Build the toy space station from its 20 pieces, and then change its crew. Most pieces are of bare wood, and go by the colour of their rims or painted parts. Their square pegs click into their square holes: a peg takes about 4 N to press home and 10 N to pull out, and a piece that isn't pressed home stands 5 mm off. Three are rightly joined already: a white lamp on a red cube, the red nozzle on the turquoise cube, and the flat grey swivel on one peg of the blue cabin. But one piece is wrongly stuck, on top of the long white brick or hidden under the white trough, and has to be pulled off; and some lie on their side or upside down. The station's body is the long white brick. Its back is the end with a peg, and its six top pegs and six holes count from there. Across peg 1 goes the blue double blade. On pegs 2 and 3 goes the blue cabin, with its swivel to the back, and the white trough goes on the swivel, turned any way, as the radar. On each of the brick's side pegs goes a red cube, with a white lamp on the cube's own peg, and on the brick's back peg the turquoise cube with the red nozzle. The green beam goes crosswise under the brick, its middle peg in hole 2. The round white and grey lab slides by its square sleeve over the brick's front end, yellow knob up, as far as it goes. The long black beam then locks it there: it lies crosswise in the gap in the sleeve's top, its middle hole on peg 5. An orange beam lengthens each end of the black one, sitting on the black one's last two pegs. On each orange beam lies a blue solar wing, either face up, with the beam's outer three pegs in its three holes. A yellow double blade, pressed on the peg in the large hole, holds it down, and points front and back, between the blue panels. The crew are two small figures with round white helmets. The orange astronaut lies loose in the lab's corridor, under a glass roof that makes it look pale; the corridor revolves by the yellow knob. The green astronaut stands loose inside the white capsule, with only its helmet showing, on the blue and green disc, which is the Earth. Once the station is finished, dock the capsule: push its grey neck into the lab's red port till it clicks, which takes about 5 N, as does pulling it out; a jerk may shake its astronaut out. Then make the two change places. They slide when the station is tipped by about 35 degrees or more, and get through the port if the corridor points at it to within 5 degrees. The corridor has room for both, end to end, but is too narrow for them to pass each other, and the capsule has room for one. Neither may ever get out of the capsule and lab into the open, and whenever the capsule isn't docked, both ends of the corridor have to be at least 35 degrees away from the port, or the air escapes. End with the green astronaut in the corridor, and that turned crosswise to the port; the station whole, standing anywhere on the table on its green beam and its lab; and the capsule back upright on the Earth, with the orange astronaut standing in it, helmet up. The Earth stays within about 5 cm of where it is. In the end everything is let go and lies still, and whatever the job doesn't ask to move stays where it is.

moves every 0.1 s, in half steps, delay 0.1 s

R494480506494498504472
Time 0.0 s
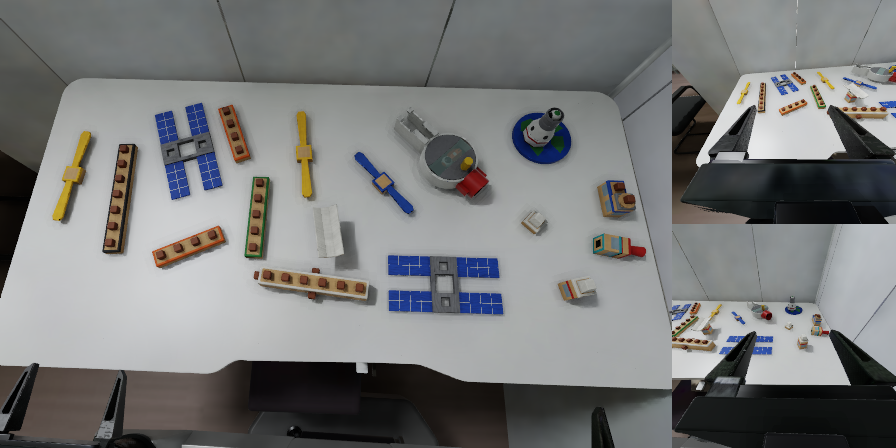C571 R586614235509508599599493492094 L425618249508512599599505491095

R487460513488492507472
R479432536479488510484
R466418555471484514500
R452420582463484513500
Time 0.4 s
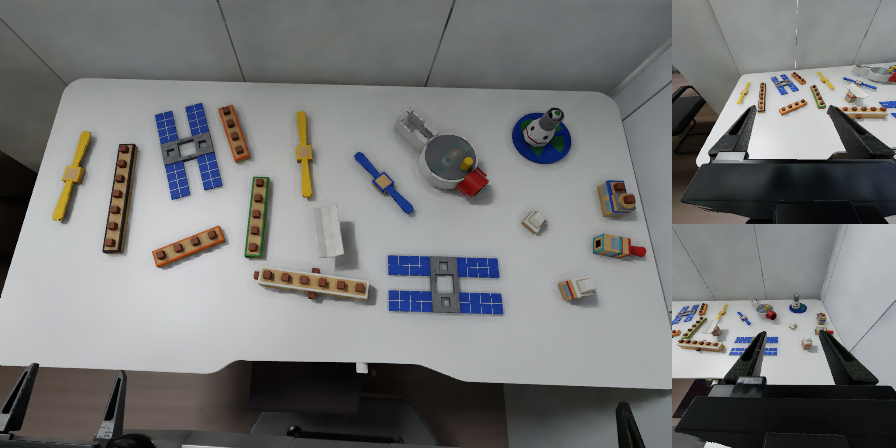C571 R583603241502520598600501497067 L425618249508512599599505491095

R443426598461486511500
R432448609463488509500
R416462614466484506500
R410488611466486502500
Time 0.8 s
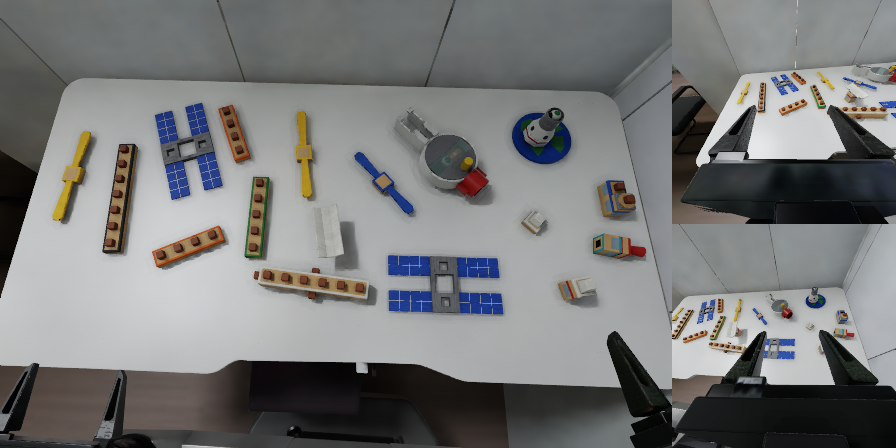C571 R571592260493543590600508503067 L425618249508512599599505491095

R408502609468490500500
R399524600470490498500
R397536594472490498500
R394552584472490496500
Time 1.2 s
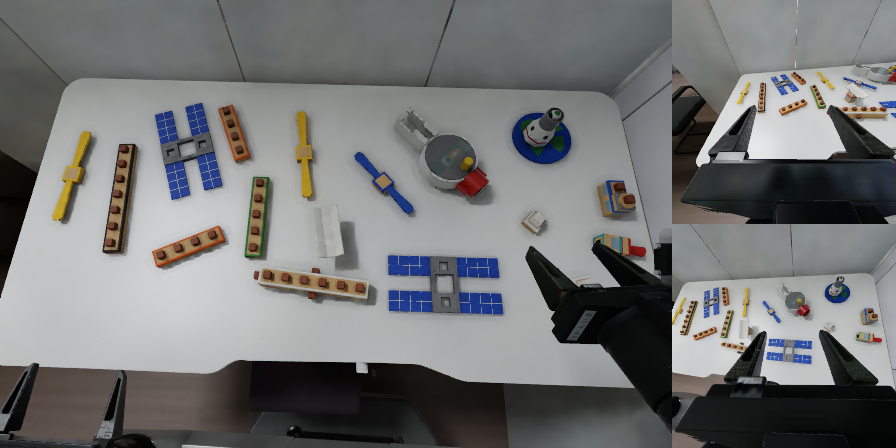C571 R552596282489562577599510506067 L425618249508512599599505491095

R391558578476492496500
R390568566478492496500
R388574558478492496500
R391584546479492493500
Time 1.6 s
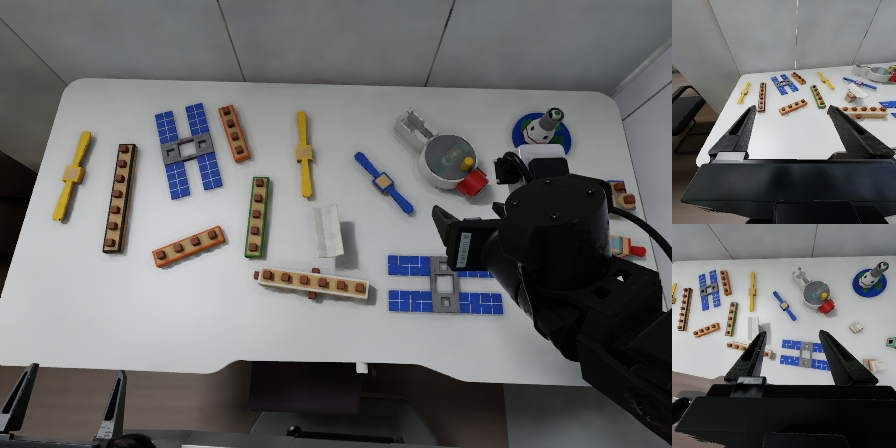C571 R534607294488573568599509508067 L425618249508512599599505491095

R391590540481492491500
R396600526481492491500
R397604519481494491500
R406602507483494491500
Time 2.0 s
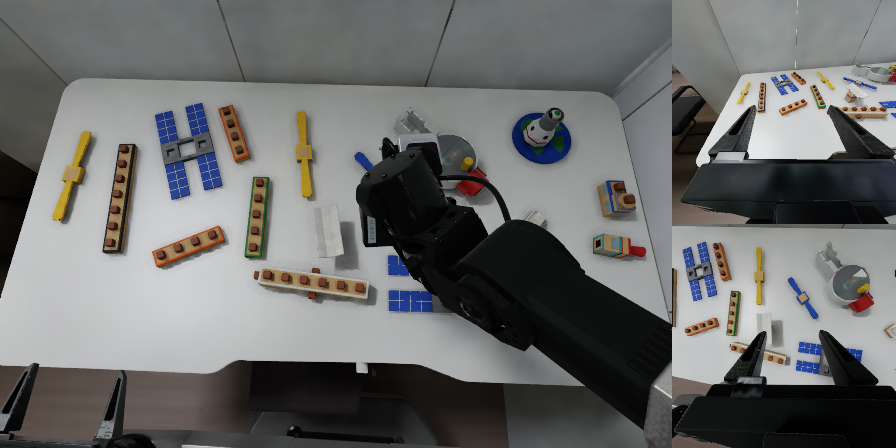C571 R516625301491581558599505510067 L425618249508512599599505491095

R412600500487494493500
R429586493489494493500
R441572490491494493500
R457552491494496496500
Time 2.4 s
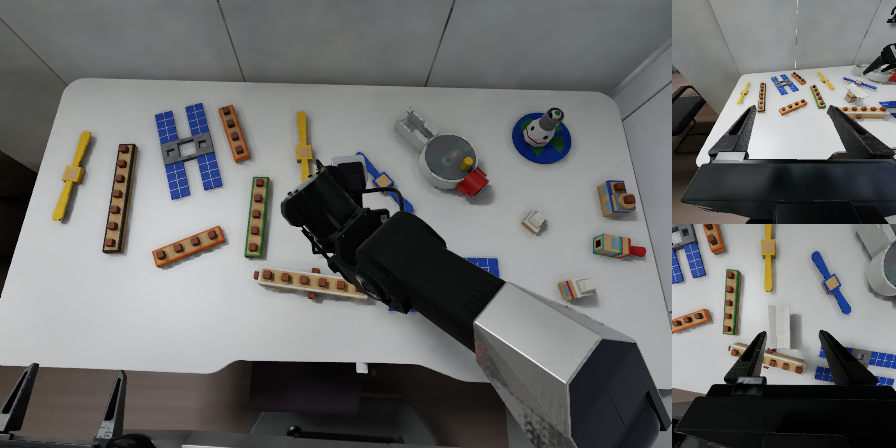C571 R502643301494586551599500512067 L425618249508512599599505491095

R467536490496496498500
R481516493
R490504495
R494498496
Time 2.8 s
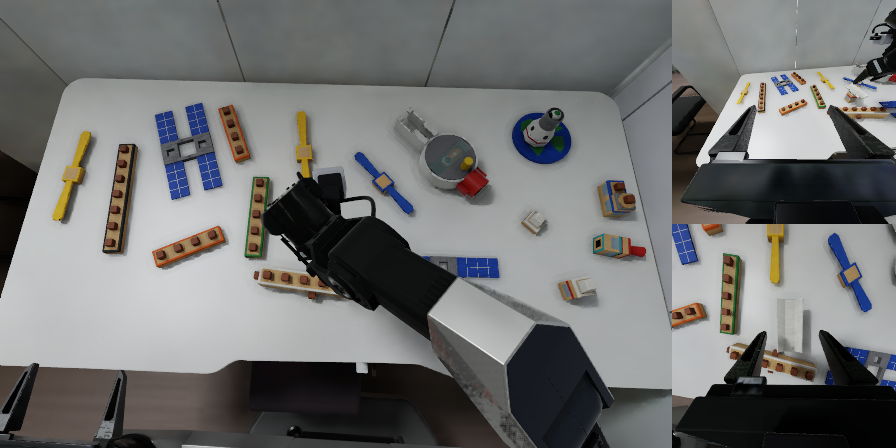C571 R499647300494587549599499513067 L425618249508512599599505491095

R494498496
R494498496
R494498496
R496498496
R498498496
hold
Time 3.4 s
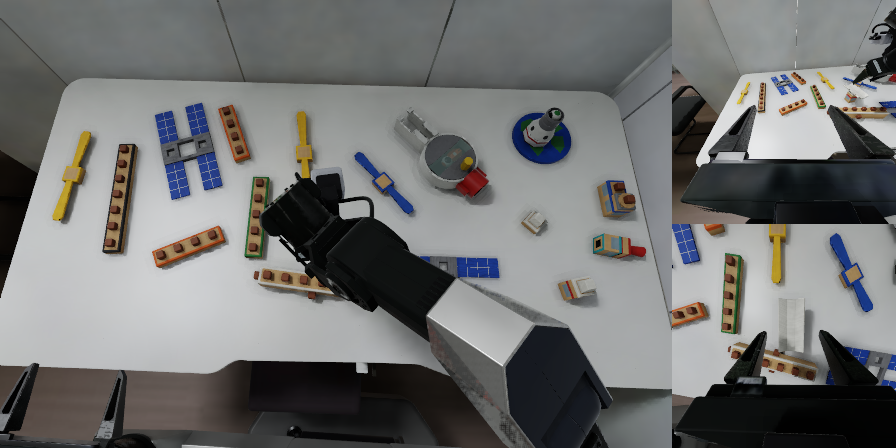C571 R498647300494587550599500514067 L425618249508512599599505491095

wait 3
R502514504500502500500
R505530508
R507542510498504498500
R507552508496506496500
R507548510
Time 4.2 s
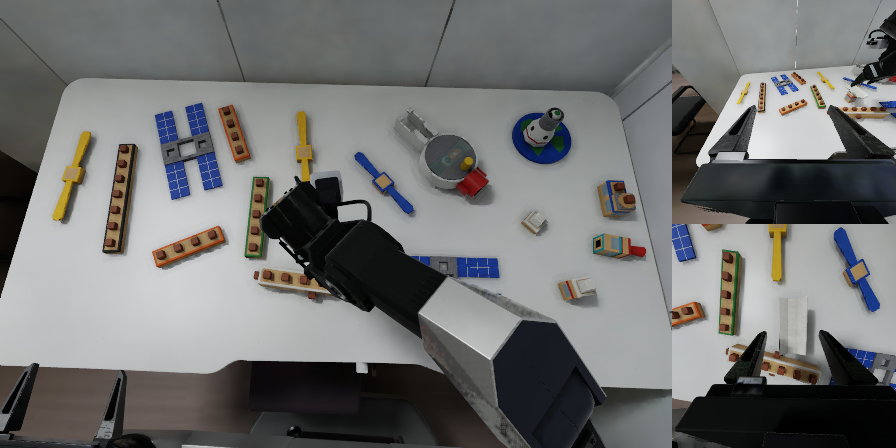C571 R498653300495587549599499512067 L425618249508512599599505491095

R503540512
R503528512
R505520510
R505514508
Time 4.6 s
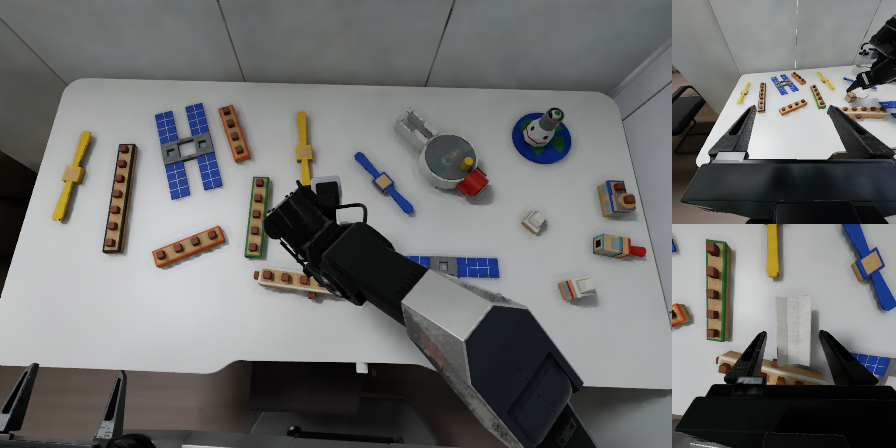C571 R498658302495587549599499511067 L425618249508512599599505491095

R504512506
R504508504500500500460
R504506502500500500460
R504504502500500500460
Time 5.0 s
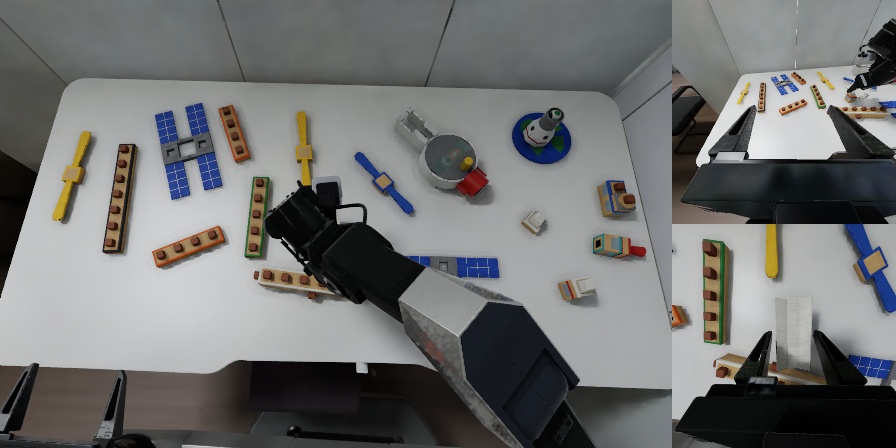C571 R498659302495587549599499511043 L425618249508512599599505491095

R504504504500500500460
R504504504500502498460
R504502504500502500460
hold
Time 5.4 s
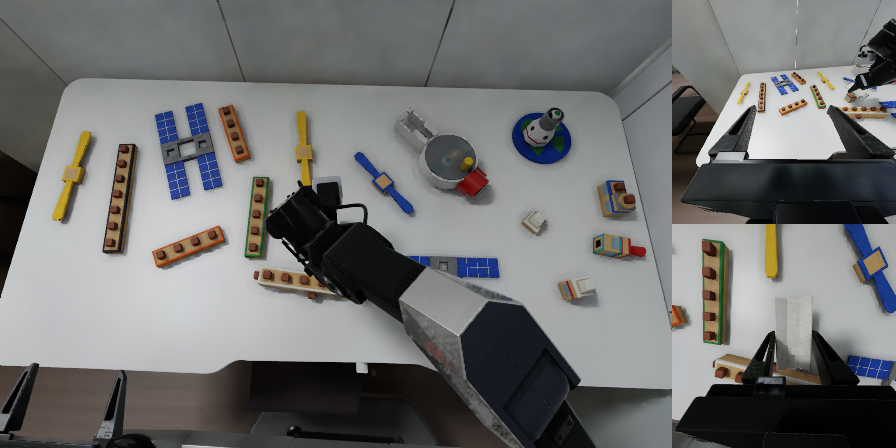C571 R498659302495587549599499511043 L425618249508512599599505491095

R504502502
hold
hold
hold
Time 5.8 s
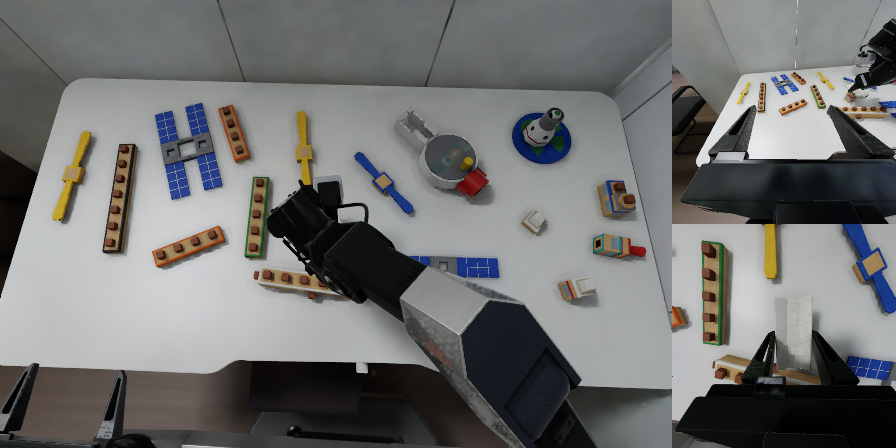C571 R498659303495587549599500511043 L425618249508512599599505491095

R498478502 L500500500500500500460
R494452504502500502490 L500500500500500500460
R488432507499498518490 L513486509500508500471
R484422505494498534490 L525472516498516498490
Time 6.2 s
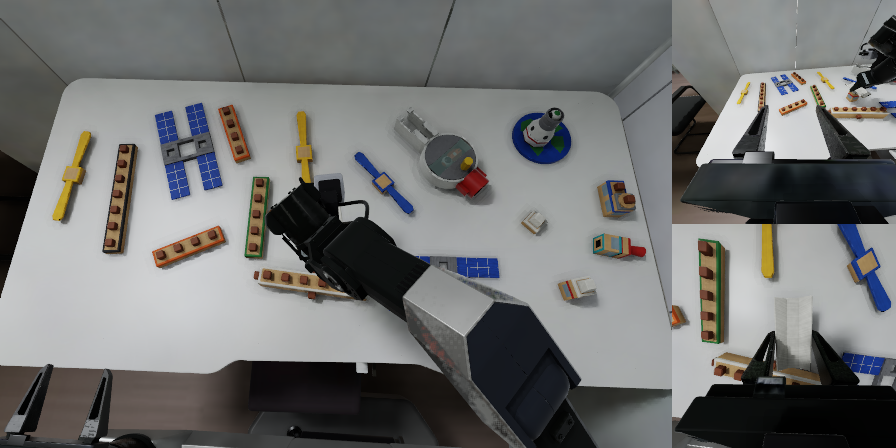C571 R498655302493588547599502512043 L425617249509511599599505490055

R486418503486500555490 L549460535492530499500
R486424497479498570490 L566452549488540499500
R487428493475498574490 L582458574482548497500
R489432489475498572490 L595466591478556498500
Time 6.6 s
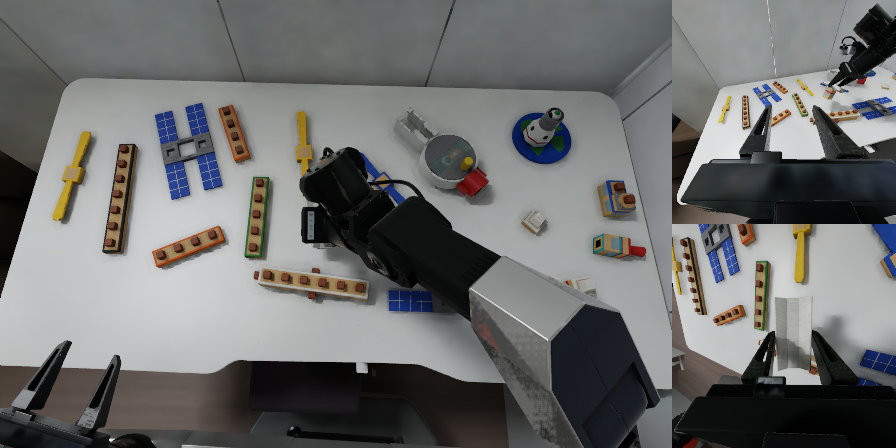C571 R494640301447579531584553508043 L440605258539513591592503461052

R485436485475496572490 L602490607476564496500
R483438481475496572490 L611502622475570494500
R483444481477498570490 L614542628471576490500
R480448477477496568490 L618572632469584486500
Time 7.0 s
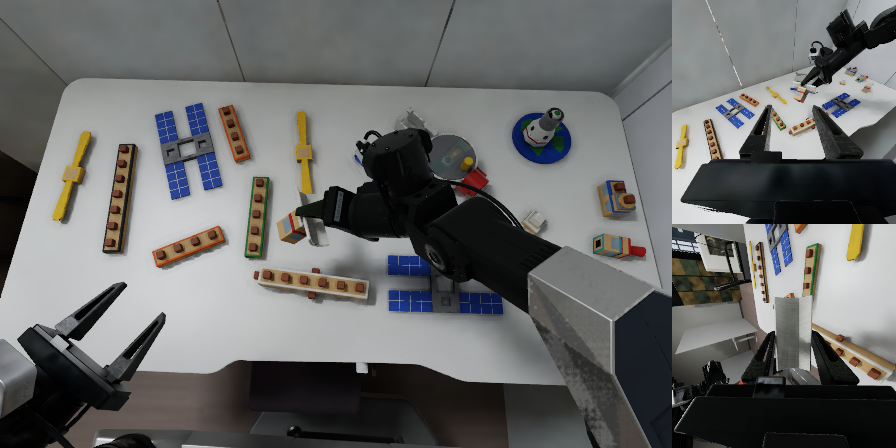C571 R490629298416551519552586496043 L452601270563517576577498437052

R482458479482496557490 L609598616471582484500
R487468483485496547490 L600618605471580484500
R489480485490496533490 L580620582475570486500
R493488488493496521490 L565618563477558488500
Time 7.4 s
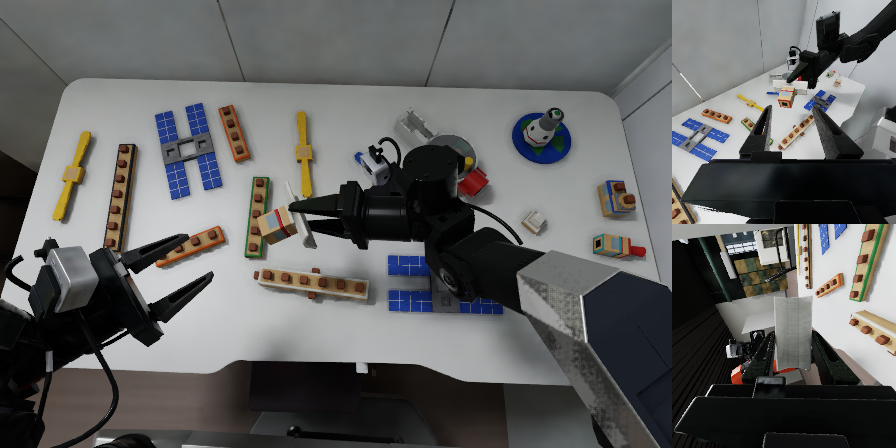C571 R487622296403521513520597485043 L464607281584518552554490416052

R495490492497498510490 L543598543479540491500
R496492496 L524572526484522495500
R496492498 L507542514490506499500
R496492498 L500510504
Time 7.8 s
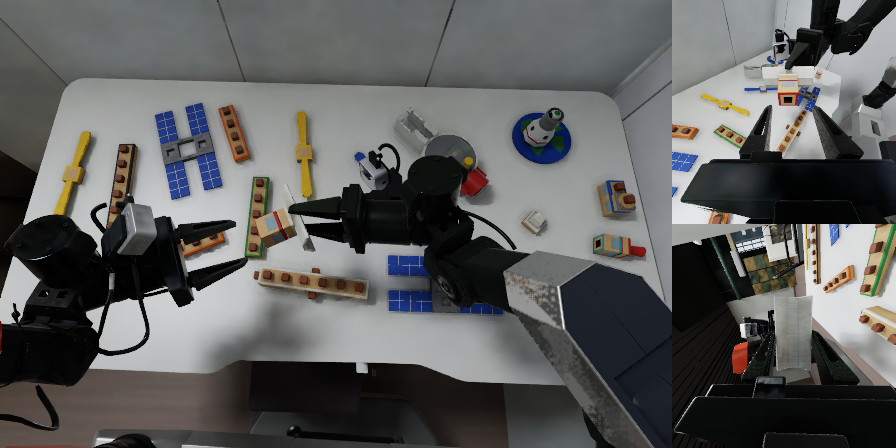C571 R487622295402518512516597483043 L469620287592518535538481410052

R496492498
R496492498
R496494498
R498494498
R498494500
R500496500
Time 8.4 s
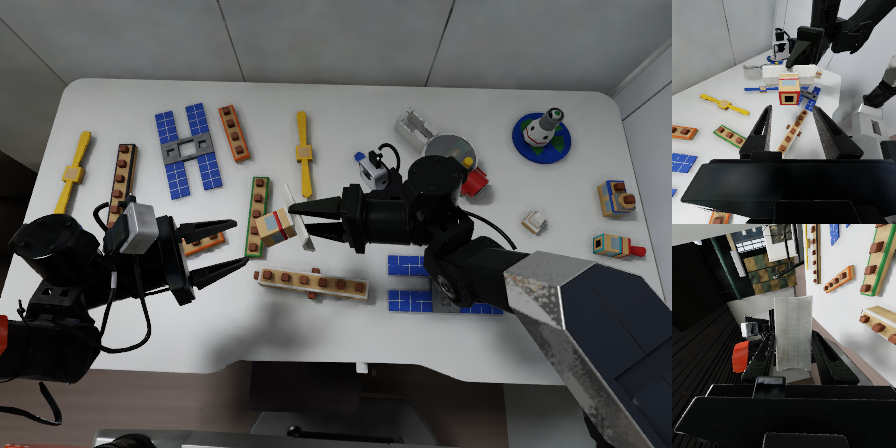C571 R487621295402518512516597483043 L470620287592518535538481409052

hold
hold
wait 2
L517502509
L531504518500502498500
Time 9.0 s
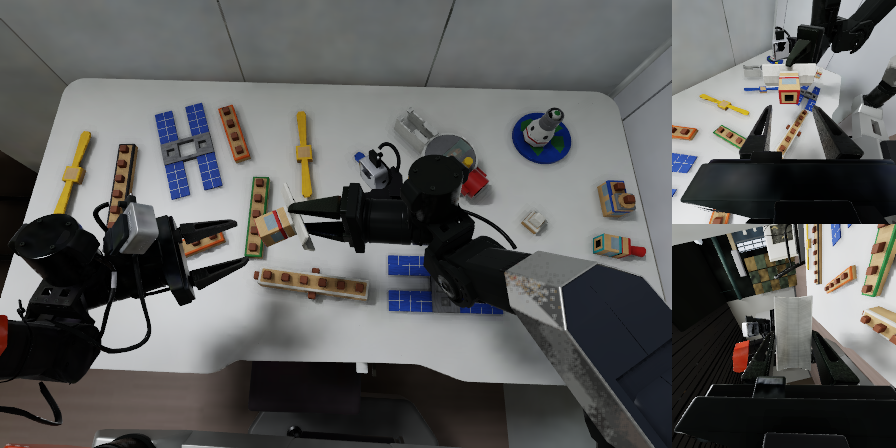C571 R487621295402518512515597484043 L470619287592518535538481410052

L535506517
L531510514
L527508510
L523506506
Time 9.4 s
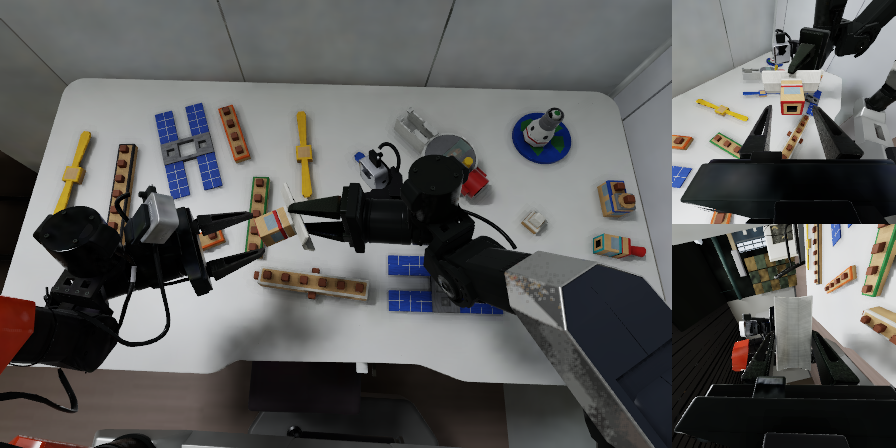C571 R487621295402518512515597484043 L476620290593517534537481409052

L518506505
L516506505
L518504505
L519504507
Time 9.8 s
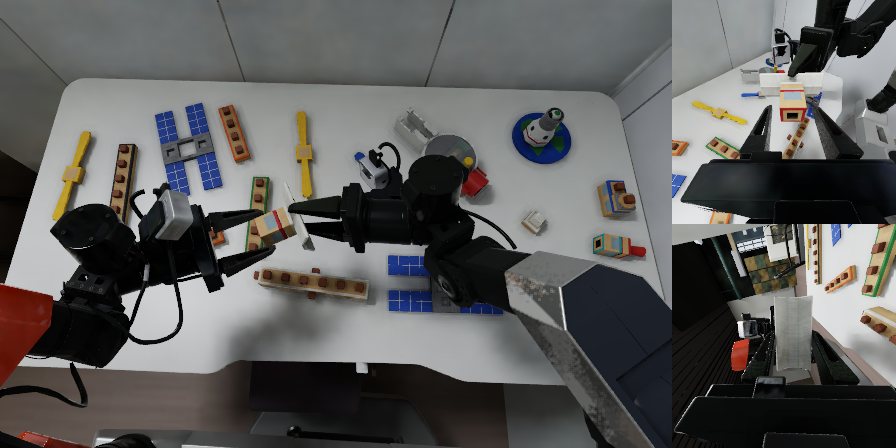C571 R487621295402517512515597484043 L479621291593517534537480409052

L514502505
L508502503498502500460
L504502500498500500460
L502502500500500500462
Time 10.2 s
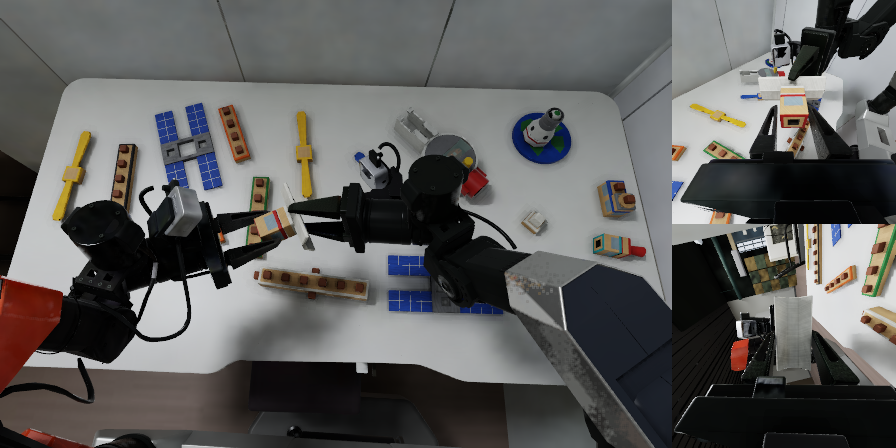C571 R487621295402517512515597484043 L480621292593517533536480409031

L502502500500500500470
L502502500500500500470
L502502500500500500470
hold
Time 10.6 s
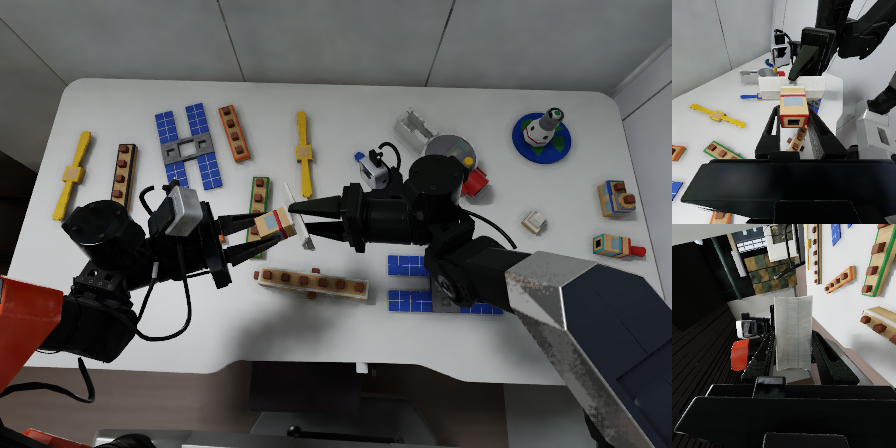C571 R487621295402517512515597484043 L480621292593517534536481409031

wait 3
R504500506 L496502500
R511498511500504500490 L492504501498498500490
R513498513 L490504503
R513498515502504500490 L488506503498496502490
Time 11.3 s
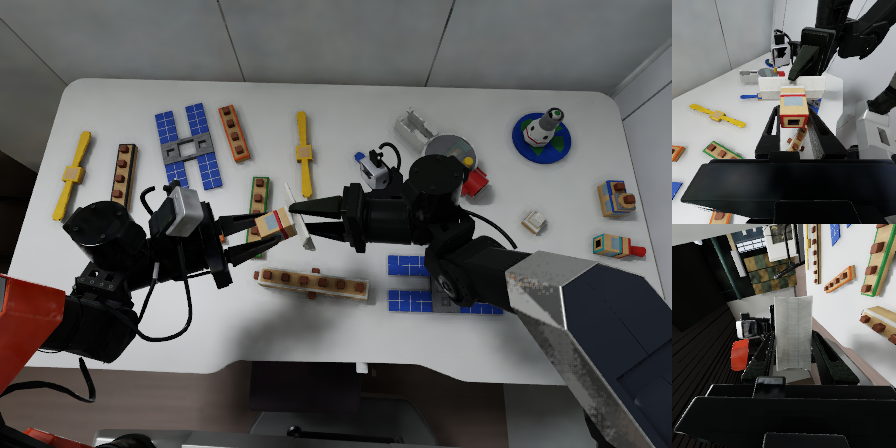C571 R487621295402518512516597483043 L481621292593516534536481409031

R517498517502506500490 L486506503
R520498521502508500490 L486508501496496502490
R520496521502508500490 L484508501496496502490
R520496523502508500490 L482508503494496502490
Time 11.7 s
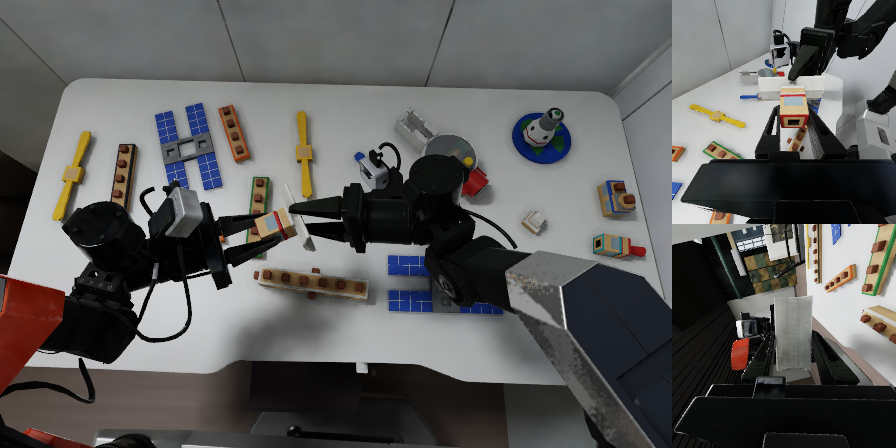C571 R487621295402517511515597483043 L480621292593516533536481409031

R522496524502508500490 L484508503494496502490
R522496524502508500490 L484508505496494502490
R522498524502508500490 L484508505496494502490
R522498524502508500490 L484508505496494502490
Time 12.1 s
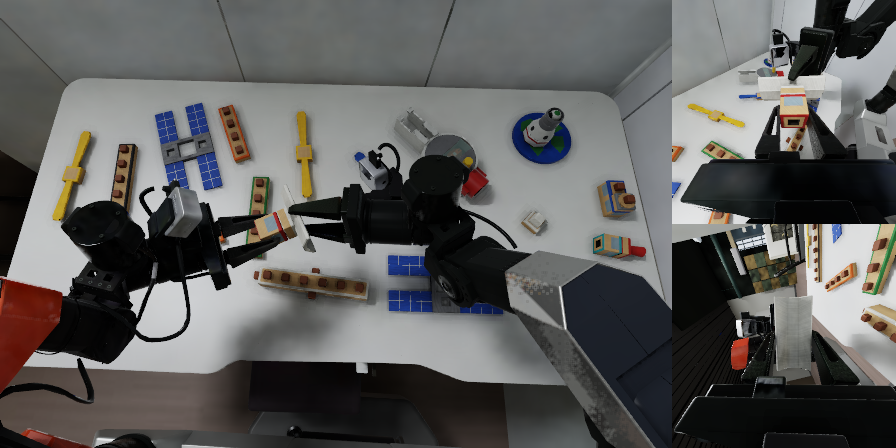C571 R487621294402517511515597483043 L480621291593517533535480409031

R522498524502508498490 L484508505496494502490
R522498524502508498490 L484510507496494502490
R522496526502510500490 L484508507496494502490
R522496526502510500490 L484508507498494502490
R522496526504510500490 L484508507498494502490
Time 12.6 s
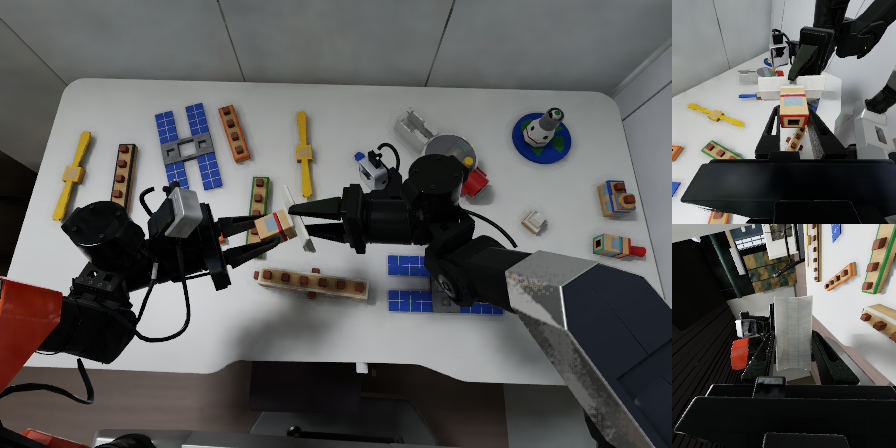C571 R487621294402517510516597483043 L480621291593517533536480409031

R522496524502510500490 L484508505496494502490
R522496524502510500490 L484510505496494502490
R522496526502510500490 L484510505496494502490
R522496526504508500490 L484510507496494502490
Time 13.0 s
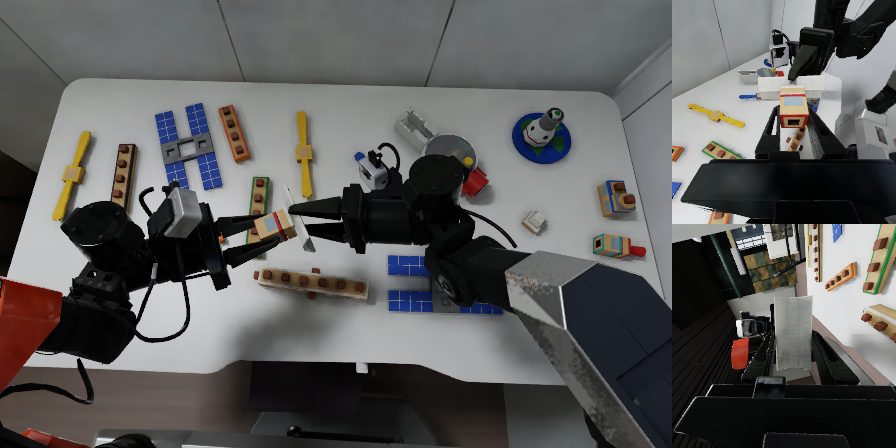C571 R487621294402517510515597483043 L480621291593516533536480409031

R536494525502506500490 L494502506500496500490
R552494526500502500490 L505494508504500500490
R548496527 L501496508
R538498529500508498490 L491502509
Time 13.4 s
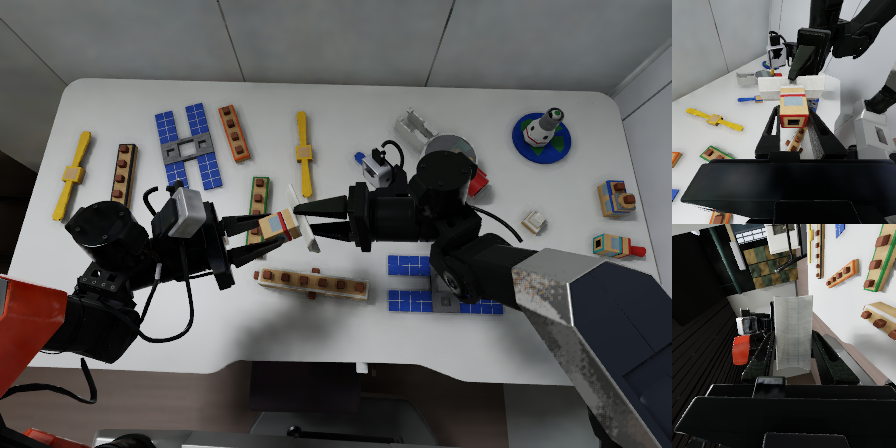C571 R489619294401516507514598485043 L483619291594515531533482407031

R530502530500510498490 L484506507498494502490
R530502530500510498490 L484506507498494502490
R530504530500510498490 L484506507498494502490
R530504530500512498490 L482506507498494502490
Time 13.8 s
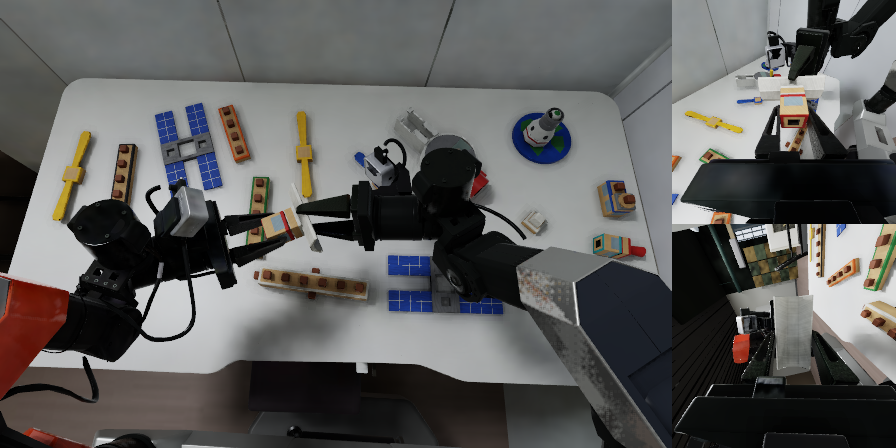C571 R490619294401516506515598485043 L483619291594515530533482407031

R530504530500512498490 L483506509498494502490
R528502530500512498490 L483506509498494502490
R530504530500512498490 L482506507498494502490
R530504530500512498490 L482506507498494502490
R530504530500512498490 L483506509498494502490
R528504530500512496490 L483506509498494502490
R528504530500512496490 L483506509498494502490
R528502532500512498490 L483506509498494502490
R500500500500500500490 L500500500500500500490
hold
R502502504
R502500504
R508498495500506500490 L502498496500504500490
R511496487500510500490 L507494487502508500490
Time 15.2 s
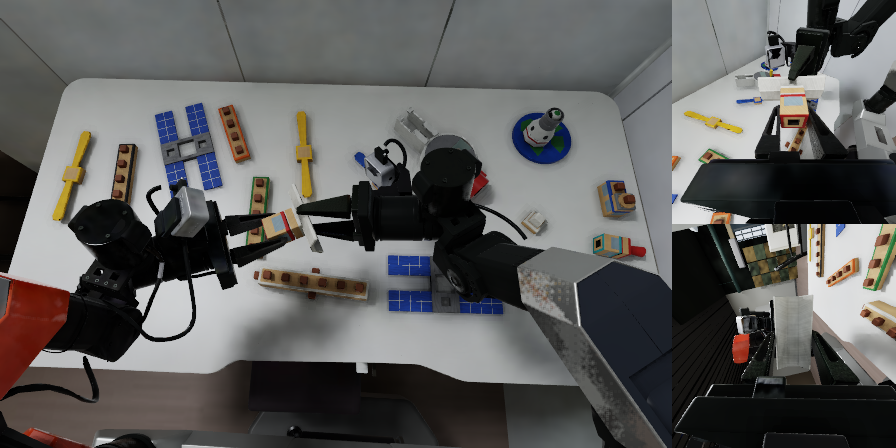C571 R490620293402516508515598484043 L483620291595515529532482407031

R522490472500518502490 L518488477502516502490
R527486464500522502490 L524486468502524502490
R535478453502528504490 L531482462502528502490
R538478447502530504490 L533478458502530502490
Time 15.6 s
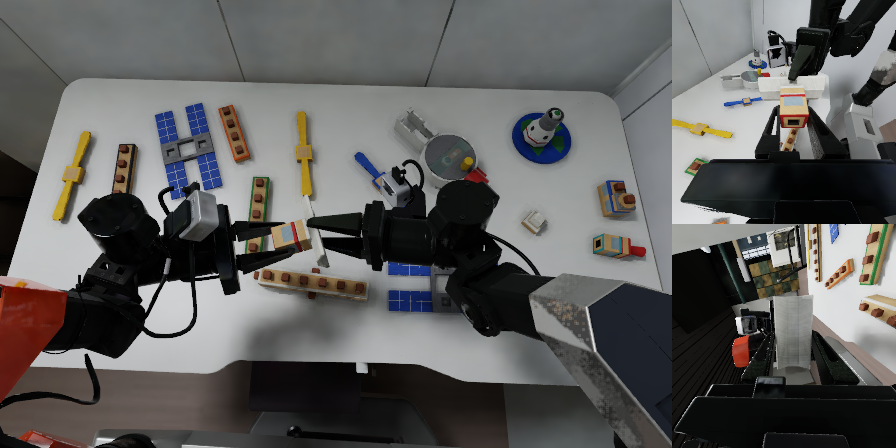C571 R494618287404515522511598482043 L487618286597516516519482403031

R538480447502530504490 L535478455502532504490
R535482453500526502490 L531480462502528502490
R526486466500518502490 L522484474502518500490
R520490472500516502490 L516488477502516500490
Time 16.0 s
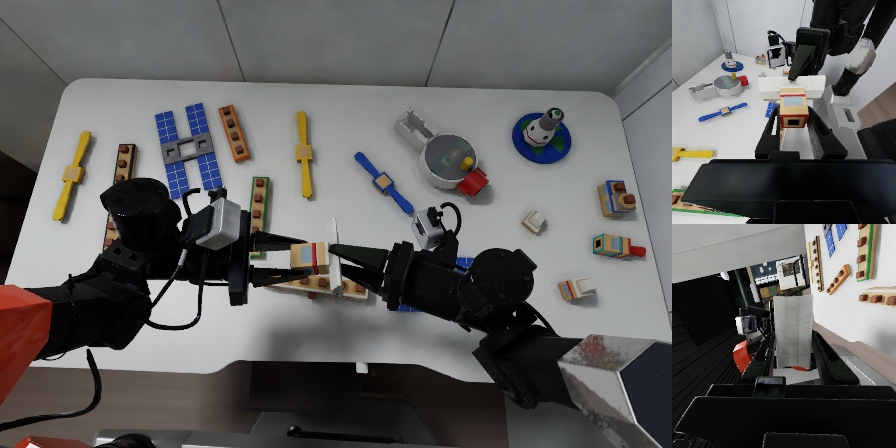C571 R501615279409514538507598481043 L494615278598518498501483401031

R516492477500514502490 L515490479502514502490
R513492483500510502490 L511492487502510502490
R514494497502506500490 L500496498500502500490
R515496507502506500490 L490500505
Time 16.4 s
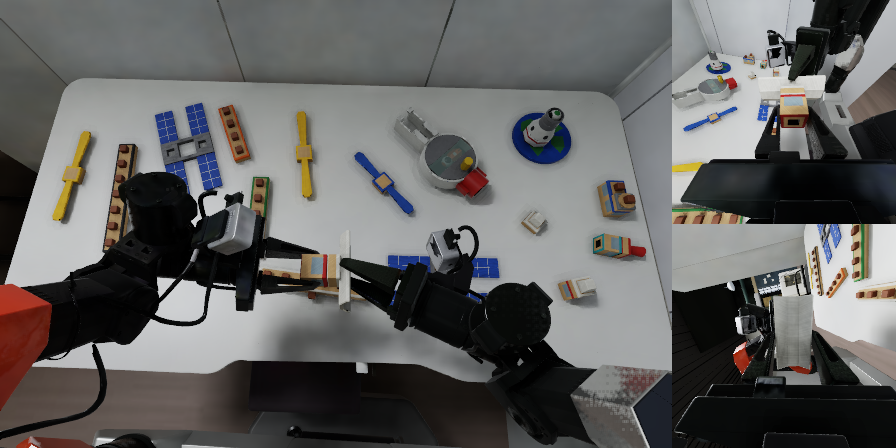C571 R503614275411513544505598481043 L496614275598518491495483402031

R513498509500506500490 L488502507500496502490
R517500513500508498490 L487504509498494504490
R519500515500508496490 L485504509498494504490
R521498517500510498490 L483506511498492502490
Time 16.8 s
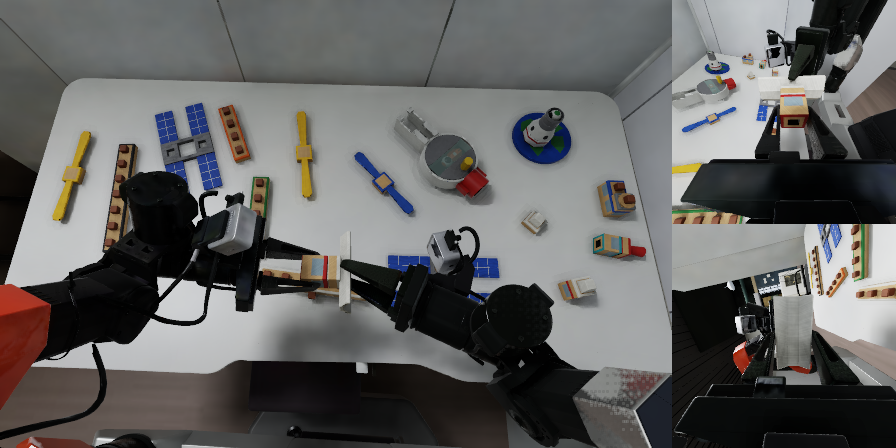C571 R503615275411514544506598480043 L496615275598519491494482402031

R521496517502512502490 L483504513498490502490
R524498520502512502490 L483506513498492500490
R526502522500512502490 L481508513498492500490
R511500511 L492502505500500500490
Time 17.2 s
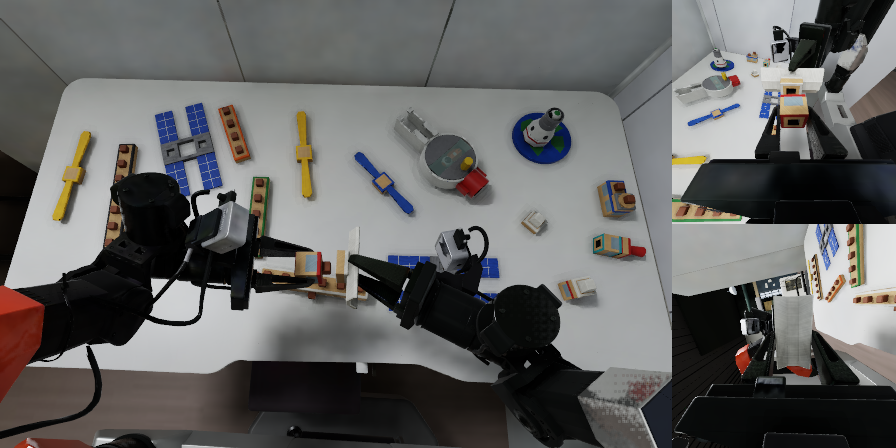C571 R506614278413512548503598481043 L493615276598519495498482402031

R506504506500500498490 L496498504
R504506504498502496490 L498498504
R502506502 L498496502
hold
